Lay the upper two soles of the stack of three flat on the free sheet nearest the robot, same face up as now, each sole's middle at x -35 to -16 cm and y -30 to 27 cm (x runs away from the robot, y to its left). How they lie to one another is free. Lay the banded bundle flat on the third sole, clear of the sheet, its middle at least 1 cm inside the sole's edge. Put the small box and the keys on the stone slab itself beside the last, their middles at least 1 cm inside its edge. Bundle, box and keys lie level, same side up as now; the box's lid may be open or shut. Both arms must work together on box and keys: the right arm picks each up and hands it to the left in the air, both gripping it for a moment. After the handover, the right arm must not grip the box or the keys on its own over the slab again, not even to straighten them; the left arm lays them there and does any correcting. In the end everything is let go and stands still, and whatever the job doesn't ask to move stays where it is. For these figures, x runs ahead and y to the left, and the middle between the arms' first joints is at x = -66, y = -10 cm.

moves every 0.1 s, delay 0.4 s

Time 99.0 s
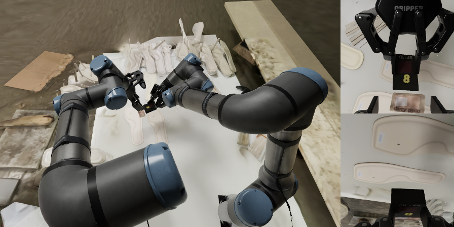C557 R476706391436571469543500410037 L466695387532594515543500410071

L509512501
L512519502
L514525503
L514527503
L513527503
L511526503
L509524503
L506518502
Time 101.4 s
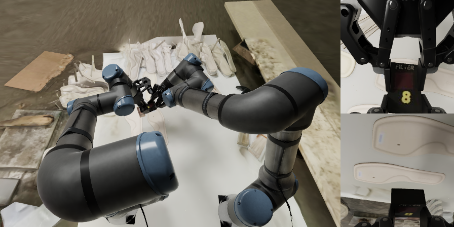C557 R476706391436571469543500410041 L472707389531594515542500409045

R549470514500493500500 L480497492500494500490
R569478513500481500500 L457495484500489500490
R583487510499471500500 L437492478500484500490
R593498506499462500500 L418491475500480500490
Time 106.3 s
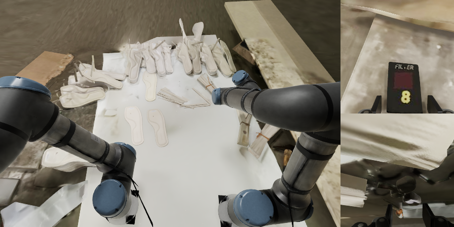C557 R642727402572569489515500599043 L303728343491594533596499528068

R501513499
R501508500
R500505500
R500503500
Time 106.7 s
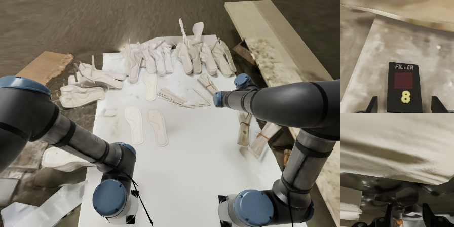C557 R644733402570570489515500599043 L303728343491594533596500528073

R500502500
hold
hold
R500501500500500501468 L501495498
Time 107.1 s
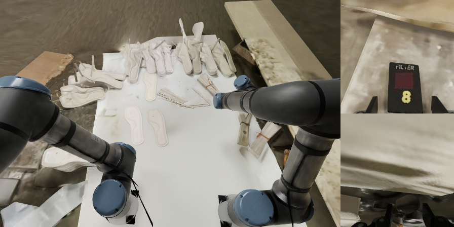C557 R644735402570570489515500599043 L303727343490594533596500528073

R500501500500500501468 L502490496
R500501500500500501468 L504479493
L505468490
R499492500500500500480 L511456491
R498483500500500500480 L517446492
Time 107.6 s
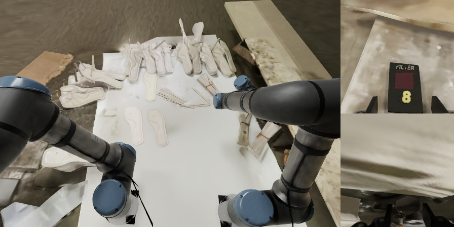C557 R644735402570571489515500599043 L303727342490594533596500528073

R492472499500500500480 L523443497
R485463499 L528443502
R480464499 L528450505
R478468499 L528457507
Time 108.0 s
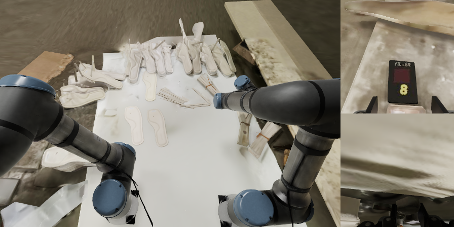C557 R644735402570571489515501599031 L305719340490594533596500528073

R482477499 L523466507
R487485500 L519474506
R492491500 L513483504
R496494501 L508490503
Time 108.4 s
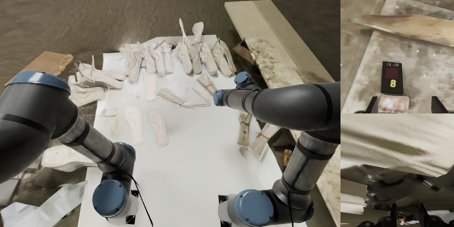C557 R641727401570571489515501599031 L311706341490594533596501528073

R497496501 L505495502
R498497501 L503497501
R498498501 L502499501
R499498501
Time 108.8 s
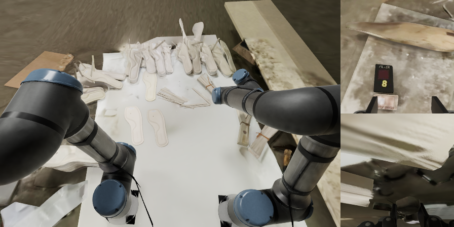C557 R639724401570571489515501599031 L315700342490594533596501528073

R499498501
R499498501
hold
hold
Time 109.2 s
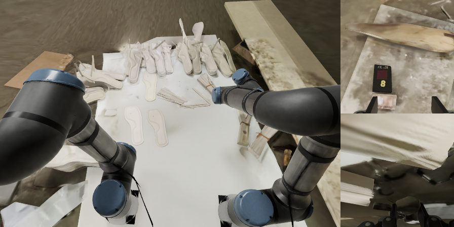C557 R638723401570571489515501599031 L315699342490594533596500528073

R490495500501495500490 L509499505499499498500
R480491499501490500490 L518498510498497498500
R457484497500479500490 L538496520496495496500
R438478496500470500490 L555494530494493495500
R419476497500462499490 L571492538492491493500
R407475499500456499490 L582490544490489492500
R399479502500453499490 L589490548489488492500
R394482505500451500490 L593489550489488492500
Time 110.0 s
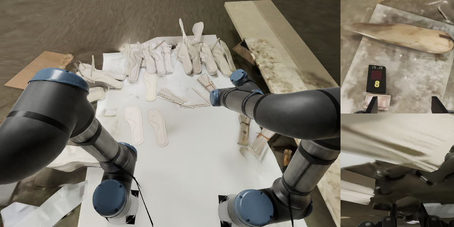C557 R632721401570571497504500600031 L321698345492595531595499530073

R391486507500450500490 L594489551489487492500
R389488509500449500490 L595489551489487492500
R387490510500449500490 L595490551489487491500
R386491511500449499490 L595490551489487491500
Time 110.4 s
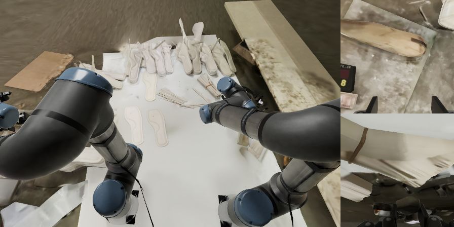C557 R609715401567571523468500595031 L341696357496597522592495539073

R386491511500449499490 L594490552489488491500
R386492511500449499490 L594489553489488492500
R386492510500449500490 L594489553489488492500
R385492510500449500490 L595490554488488492500
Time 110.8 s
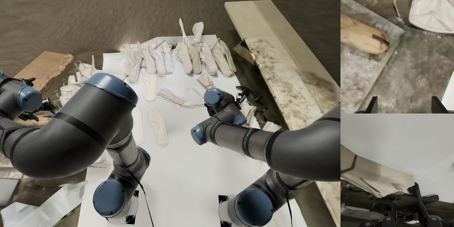C557 R582712404551571548432500573031 L364694369502599513587492549073

R385492510500449500490 L595491554488487491500
R385492510500449499490 L595492554488487491500
R385491510501449499490 L595492554488487491500
R385491510501450500490 L595492554489487491500
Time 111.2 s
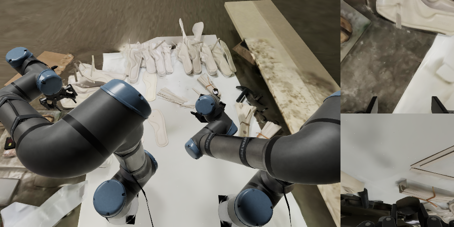C557 R554710407527571565408500538031 L386691383508600505581491558073

R393492509501453500490 L595491555489488491500
R400493509501456500490 L595491555489488491500
R419494507501464500490 L596492554489488491500
R435495505501471500490 L596494553489488492500
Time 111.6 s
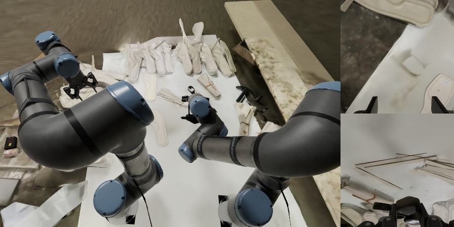C557 R527708409498571570400500497031 L409689396515599496573491568073

R458497504500481500490 L598497549489487491500
R475499502500489500490 L600501546488487491500
R487500502500494500490 L602506539488487491482
R495501501 L604511533488487491482
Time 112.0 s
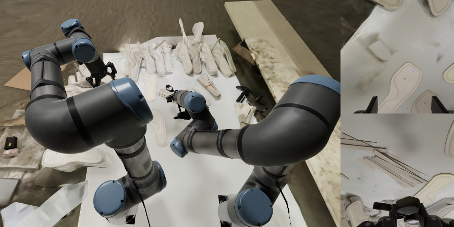C557 R504706411474571565407500463031 L431687409524597489565492575073

R498501501 L597515525489488492482
L590517518490489492490
L573517512492491494491
L558515508493493495500
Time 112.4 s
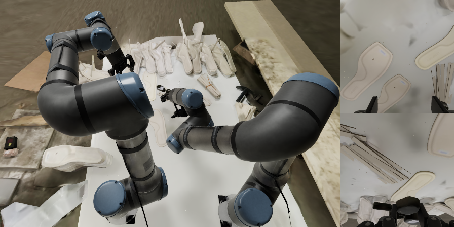C557 R498705411468571563411500455031 L452687419531594484557495582073

R501502501 L538511505496495496500
R501502501 L523507503497497498500
L512504502
L506503502
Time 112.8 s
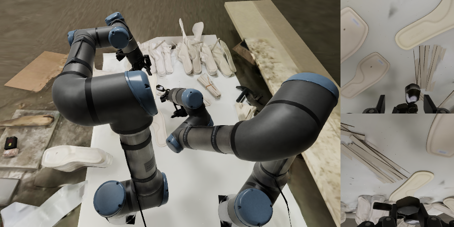C557 R497705411467571563411500454031 L476691424539590479549499587054

L503502502
L501501502
hold
hold
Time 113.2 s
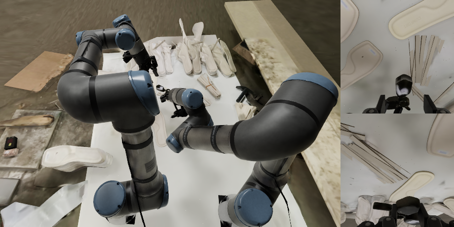C557 R497705411467571563411500454031 L481692425541588478546500589054

hold
L505508499
L510514496
L514522493500499499500
L517527491
L517528491
L516528491
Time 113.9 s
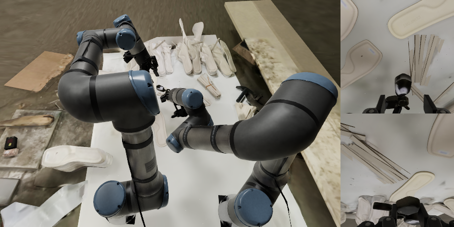C557 R497706411467571563411500454031 L482693425541588478546500589054

L514526492
L513524493
L509518495
L506512497
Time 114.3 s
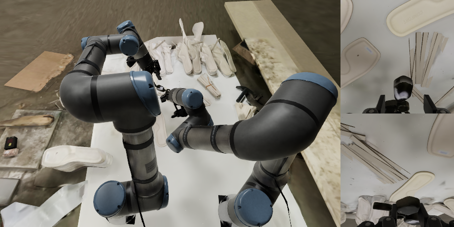C557 R497706411467571563411500454031 L486699423542588478546500589054

L503508498500500500460
L502505499500500500460
L501503500500500500460
L501502500
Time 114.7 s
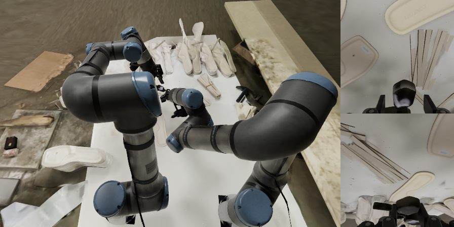C557 R497706411467571563411500454031 L489704421542588478546500589054

L500501500500500500465
L500501500500500500480
L500501500500500500480
R500499499500500500516 L500501500500500500480
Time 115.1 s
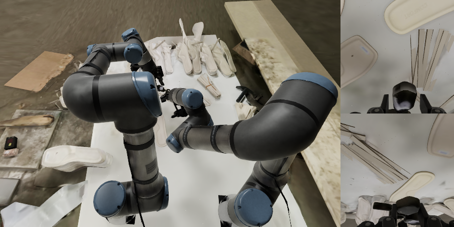C557 R497706411467571563411500454031 L489705421542588478546500589031

R500499499500500500516
R500499499500500500516
R500499500500500500516
R503491493500500500513
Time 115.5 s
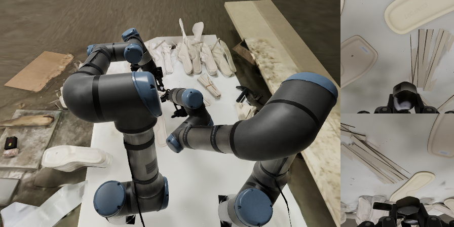C557 R497706411467571563411500454031 L489705421542588478546500589030

R507485486
R518478482498506500500 L490498505
R529473481497512501500 L481497510
R534479489494524502500 L457494514
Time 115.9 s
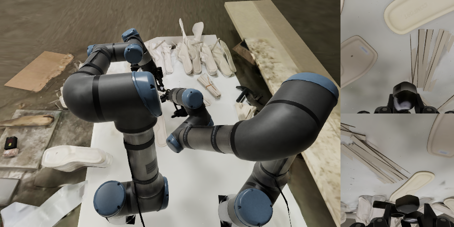C557 R497705411467571563411500454047 L489705421542588478546500589030

R536486497491534502500 L435492516
R537495507489541503500 L417492504500499500490
R537501515488545503500 L404492491
R538504520487548504500 L399494475
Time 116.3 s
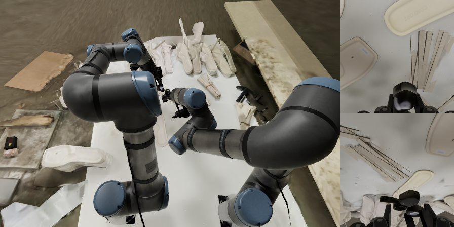C557 R502700407471572563409498459047 L486705422542588478546500589030

R538507522487549504500 L398494462
R539509524487549504500 L399495452
R540510524487550503500 L400496447
R540511524487550503500 L400497445501499500490
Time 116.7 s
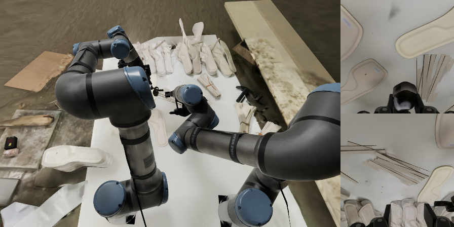C557 R511699409491578562400494493047 L466704423542588478545500589030

R540511524487550503500 L401497443
R539511524487550503500 L401498443
R539511524487550503500 L401498443
R539511524487549504500 L401498443
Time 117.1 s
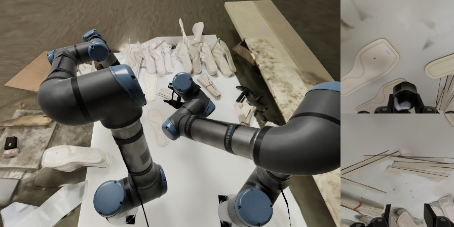C557 R520701415512584552406492534047 L442703412542588479545500589030

R539511524488549505500 L401497442
R538511524492549508500 L401497442500499500490
R538511524496550510500 L401497442
R537511525499550512500 L400499443
